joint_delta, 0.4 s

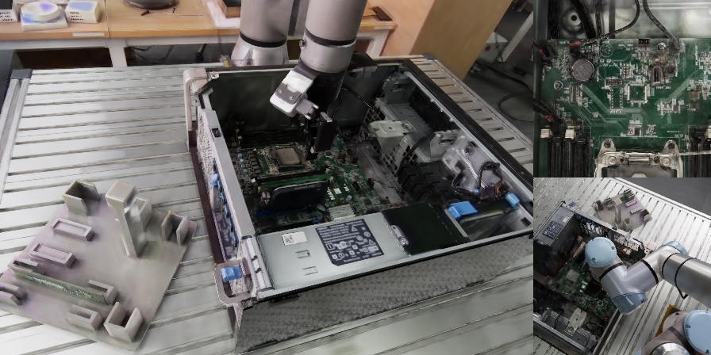R joints 62 -99 144 -134 -89 63, 332 -21 68, 0 0 -100, 100 -1 0, 87. Camera 760 -284 489, -62 30 -73, 30 95 13

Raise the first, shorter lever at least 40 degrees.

R500515508477499500501
